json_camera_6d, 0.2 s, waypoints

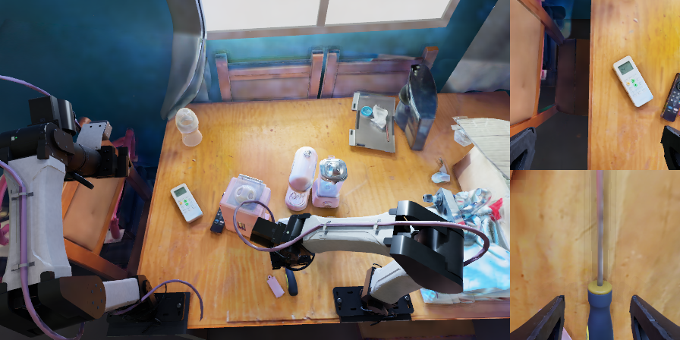R 91 253 812, 1 45 89, 99 -13 5, 46. L -350 -5 685, 2 14 99, 100 -8 -1, 90. Camera 861, -3 -55 -83
{"right": {"position": [0.091, 0.253, 0.812], "rotation": [-0.143, -0.882, 0.449, 0.990, -0.134, 0.053], "gripper": 0.046}, "left": {"position": [-0.350, -0.005, 0.685], "rotation": [-0.073, -0.988, 0.136, 0.997, -0.075, -0.010], "gripper": 0.090}}

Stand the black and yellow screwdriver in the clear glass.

{"right": {"position": [0.093, 0.265, 0.831], "rotation": [-0.146, -0.877, 0.457, 0.989, -0.138, 0.053], "gripper": 0.046}, "left": {"position": [-0.350, -0.005, 0.685], "rotation": [-0.073, -0.988, 0.136, 0.997, -0.075, -0.010], "gripper": 0.090}}
